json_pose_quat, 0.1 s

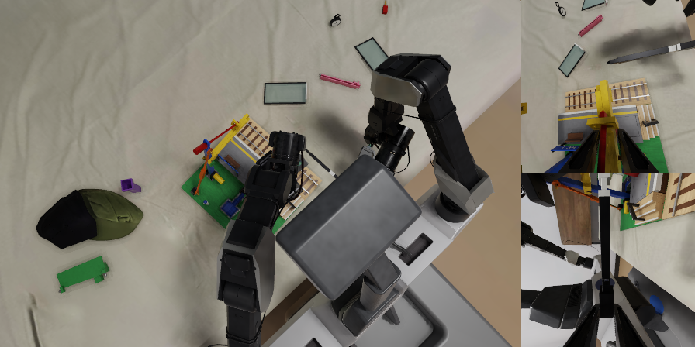R 126 -182 145, -34 90 -26, 5 -26 -96, 14. L 318 -55 171, 22 -19 -96, -97 2 -22, 21. Camera 207 104 1060, 15 -14 -98, -67 -74 0
{"right": {"position": [0.126, -0.182, 0.145], "rotation": [0.596, -0.784, -0.123, 0.124], "gripper": 0.014}, "left": {"position": [0.318, -0.055, 0.171], "rotation": [0.011, -0.683, 0.715, -0.147], "gripper": 0.021}}

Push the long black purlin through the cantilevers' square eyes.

{"right": {"position": [0.116, -0.168, 0.149], "rotation": [0.621, -0.763, -0.122, 0.132], "gripper": 0.000}, "left": {"gripper": 0.020}}
